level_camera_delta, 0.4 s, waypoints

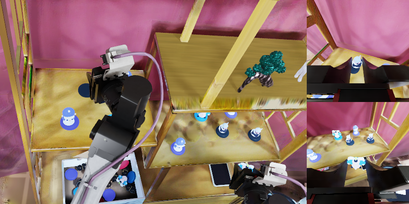R 441 779 388, 11 9 99, 99 0 -11, 48. L -11 625 532, -50 5 87, 87 2 50, 29. Camera 1158, 17 79 59, 98 -22 0

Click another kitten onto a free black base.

R500500500500500500471 L484510500500483499484
